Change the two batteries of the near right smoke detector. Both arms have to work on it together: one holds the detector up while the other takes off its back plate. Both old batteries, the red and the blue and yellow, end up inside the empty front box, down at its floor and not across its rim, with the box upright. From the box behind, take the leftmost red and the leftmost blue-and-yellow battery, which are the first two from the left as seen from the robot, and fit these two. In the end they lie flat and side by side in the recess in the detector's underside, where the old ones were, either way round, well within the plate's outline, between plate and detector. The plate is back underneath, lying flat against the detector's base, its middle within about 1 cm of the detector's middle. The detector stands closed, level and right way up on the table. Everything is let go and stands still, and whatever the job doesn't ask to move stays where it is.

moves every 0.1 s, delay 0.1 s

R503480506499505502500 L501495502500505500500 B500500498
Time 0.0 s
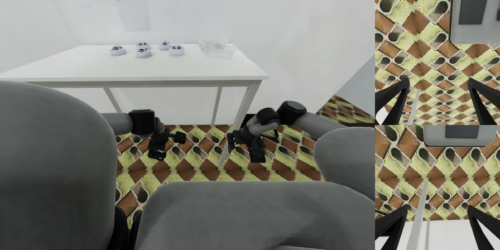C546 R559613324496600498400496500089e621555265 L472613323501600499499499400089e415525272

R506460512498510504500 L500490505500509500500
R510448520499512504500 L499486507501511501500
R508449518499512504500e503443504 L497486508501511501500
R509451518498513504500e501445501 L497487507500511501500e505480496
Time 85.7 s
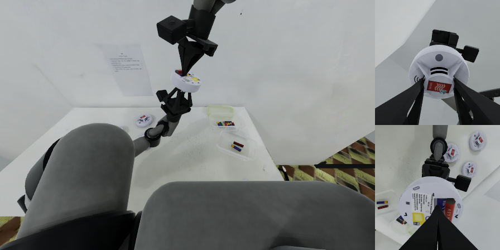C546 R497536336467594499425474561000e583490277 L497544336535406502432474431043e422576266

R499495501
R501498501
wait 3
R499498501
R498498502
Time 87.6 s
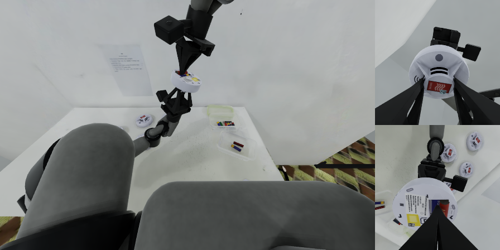C546 R495536338466594500425473561000e582490278 L497544336535406502432473431043e422576266

R500503499
R500503499
R500503499
R500503499
R500503499
R501503499
R500503499
R500503499
R502503498
R503503496
R504503495
R505503495
R505503495
R506503495
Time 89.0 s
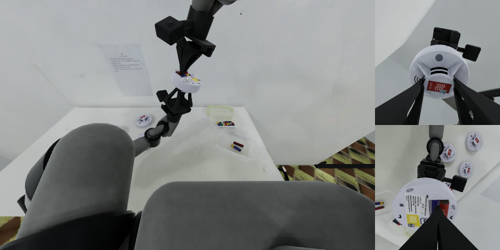C546 R496536337465594501426471561000e583490278 L498544335535406502432473432043e422576266

R505503495
R504504496
R504503497
R503503496
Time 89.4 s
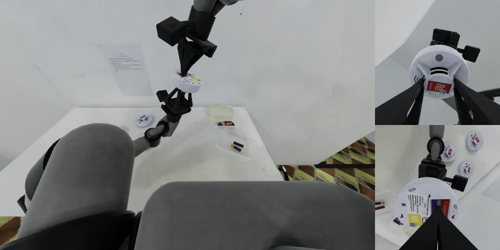C546 R496536337465594502426471561000e584490277 L498544335535406502432473432043e422576266

R503503496
R503503497
R503503497
R503503497
R503503497
R503503497
R503503497
R503503497
R503502497
R502498499
R501494501
R505484501
R508476499
R526478492501499499540
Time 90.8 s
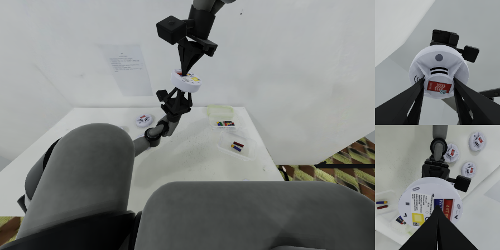C546 R497536336467595499425475561000e584490276 L497543336535406501432474431043e422576266

R541484485502498499540 L501503500
R555492478502498497540 L501503500
R558500475502497496540 L501503500
R560501474502497496540 L501503500
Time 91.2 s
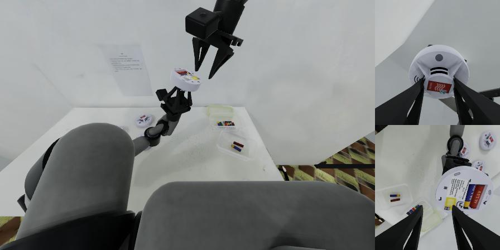C546 R513534329471596497422478558050e593489266 L497543336535406501432474431043e422576266

R560500475503498496532
R559503475503497495515
R558507474503497495500
R553515472503497495500
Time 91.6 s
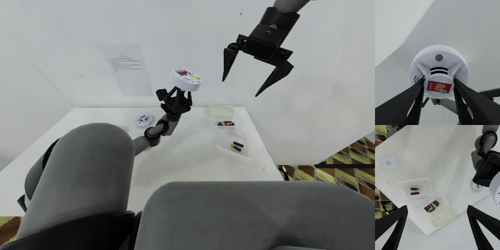C546 R536539318477597496417482553088e602492248 L497543336535406501432474431043e422576266

R548522471503497494500
R537528472503497495500
R529532475503497495500
R520537477503497496500
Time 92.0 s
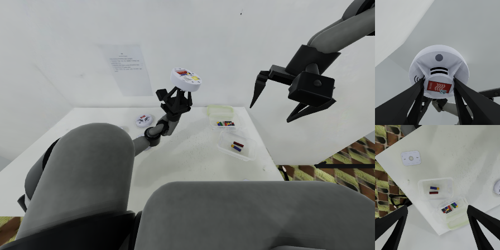C546 R554552305486599496413490549088e607497232 L497543336535406501432474431043e422576266

R513539479503497497500
R509541479503497497500
R508541480503497496500
R507542479502497496500
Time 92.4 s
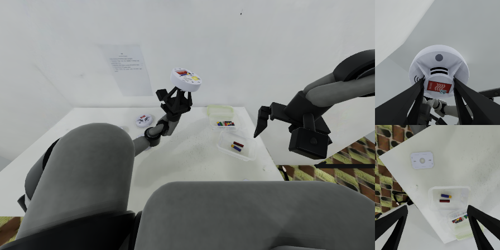C546 R559571296493600498410494544088e607502223 L497543336535406501432474431043e422576266

R508543480502498497500
R508543482503498497500
R508544482503498497500
R506541486502498497500
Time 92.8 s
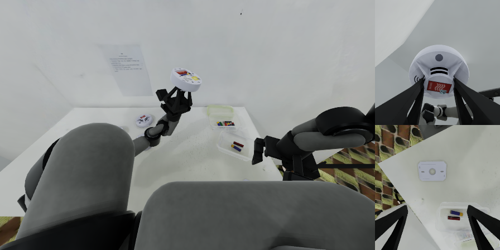C546 R562593284499600499408500538088e607506220 L497543336535406501432474431043e422576266

R506540490
R504535499
R502532502
R504526506
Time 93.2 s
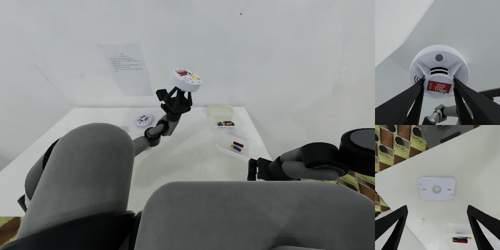C546 R562607280499600499407500538088e608506224 L497543336535406501432474431043e422576266

R503522504
R503517505
R504515505e506506516
R503510505e506507509
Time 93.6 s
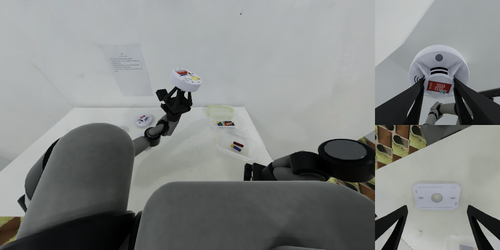C546 R563617281500600499407500537088e610506234 L497543336535406501432474431043e422576266

R503506504
R501501502
R503498507
R503497508
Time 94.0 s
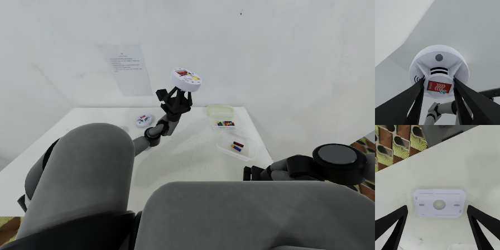C546 R563620280500600498407501538088e611508237 L497543336535406501432474431043e422576266

R503497508
R503497508
R503497508
R503498506
R501498503
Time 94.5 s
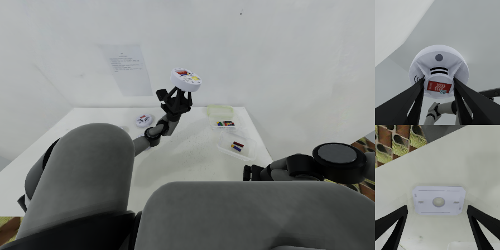C546 R563620281500600499407501538088e611508237 L497543336535406501432474431043e422576266

R500498503
R501499502
hold
hold
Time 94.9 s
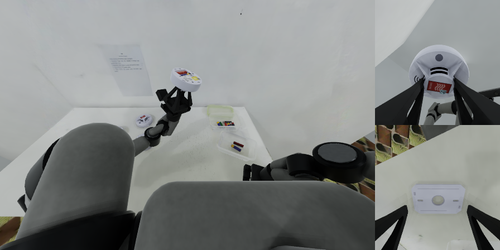C546 R563619282500600500407500538088e611508238 L497543336535406501432474431043e422576266

hold
R500503499
R499507498
R499510497
R500511496
R501509497
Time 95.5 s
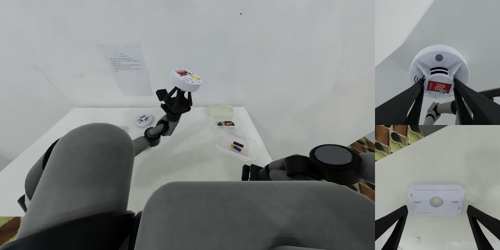C546 R563622282500600501408499538088e612509240 L497543336535406501432474431043e422576266

R500506496
R502506493
R504506492498501499500
R503504493498501499479
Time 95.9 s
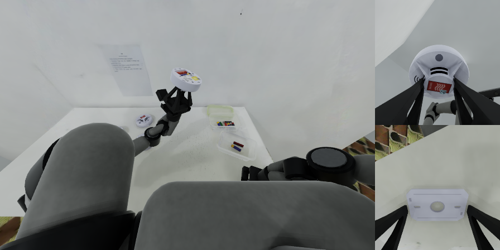C546 R563624282500600501408499538088e612509242 L497543336535406501432474431043e422576266

R503504494498501499479
R502503493498500499488e503504500
R502503494498500499492
R501503492497500500492
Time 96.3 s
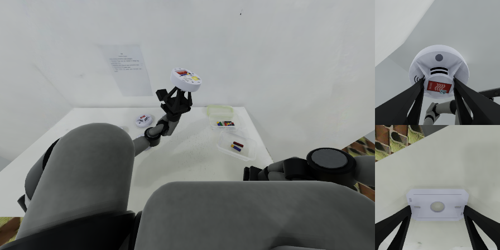C546 R564624282500600501408500539077e612510241 L497543336535406501432474431043e422576266

R501503493497500500492
R502503493
R502503494
R502503494
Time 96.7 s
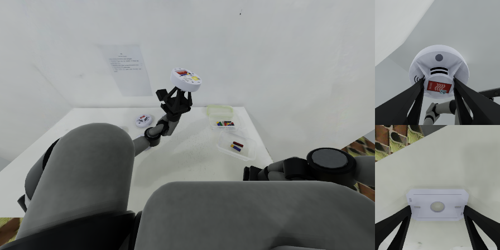C546 R564624282500600501408500539077e612510240 L497543336535406501432474431043e422576266

R502503494
R502503494
R502503494
R502503494
R502503494
R502503494
R502503494
R502503494
R502503494
R502503494
R502488494
R502473494
R502463498
R500460503
R500456505500501500490
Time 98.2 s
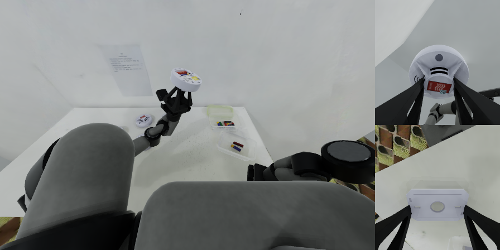C546 R564614280500600498408501539077e611507231 L497543336535406501432474431043e422576266

R497451509500502501490
R495444517500503503490
R493440519499503504490
R493438521499503504490
